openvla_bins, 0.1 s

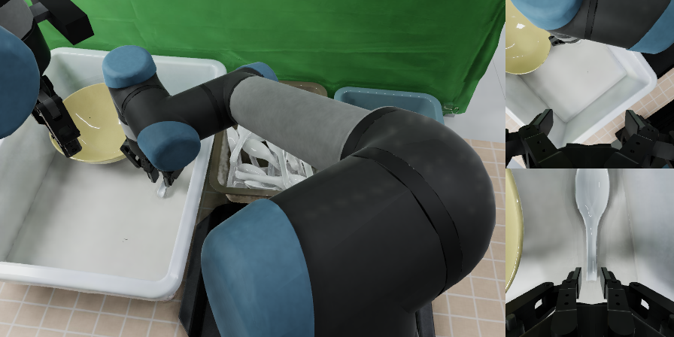R -182 15 888, 0 57 82, 94 27 -19, 24. L -254 -51 573, 2 58 82, 67 60 -44, 85. Camera 792, 0 -57 -82

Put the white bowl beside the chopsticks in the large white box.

132 119 116 128 128 128 73 128 128 128 128 128 128 255
